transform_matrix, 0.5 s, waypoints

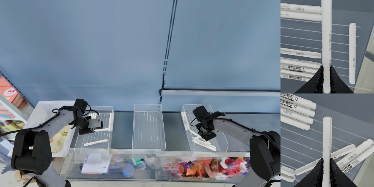R 323 -338 55, 16 -26 -95, -92 -38 -6, 12. L 335 340 69, 9 -22 -97, -99 -16 -5, 12. Camera -67 38 890, 65 1 -76, 1 -100 -1
right matrix: 0.343 -0.925 0.164 0.323 -0.889 -0.376 -0.260 -0.338 0.302 -0.056 -0.952 0.055; gripper: 0.012
left matrix: 0.141 -0.986 0.087 0.335 -0.963 -0.158 -0.221 0.340 0.231 -0.053 -0.971 0.069; gripper: 0.012

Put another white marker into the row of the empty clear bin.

right matrix: 0.879 -0.398 0.261 0.367 -0.364 -0.916 -0.172 -0.337 0.308 0.056 -0.950 0.074; gripper: 0.004
left matrix: 0.925 -0.369 0.094 0.333 -0.346 -0.918 -0.195 0.341 0.158 0.147 -0.976 0.077; gripper: 0.000
